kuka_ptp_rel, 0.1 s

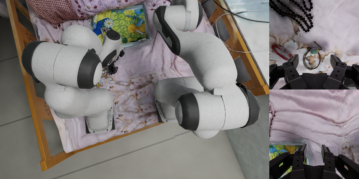R joints -3 -34 -2 -159 -1 125 43, 340 -249 274, 0 0 -100, -100 4 0, 34. L joints 3 0 -26 -168 18 150 -35, 232 136 60, -21 26 -94, -77 -64 0, 70. Camera -102 9 1214, 15 -2 -99, -14 -99 0

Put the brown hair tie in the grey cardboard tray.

R: GRIP(33.6)
L: PTP_REL {A1 0.02, A2 0.30, A3 0.05, A4 0.05, A5 0.69, A6 0.08, A7 -0.18}
L: GRIP(38.0)
